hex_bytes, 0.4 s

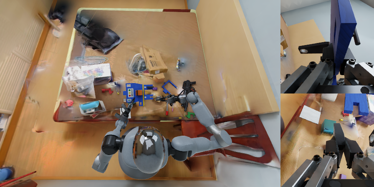R 206 1106 312, -84 54 10, -19 -45 87, 12. L -45 1090 321, 47 -33 82, 5 -91 -40, 8. Camera 1454, 1 95 32, 100 -1 0

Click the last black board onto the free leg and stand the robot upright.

93C94B8526F190093EFFF800800800800800800FFF
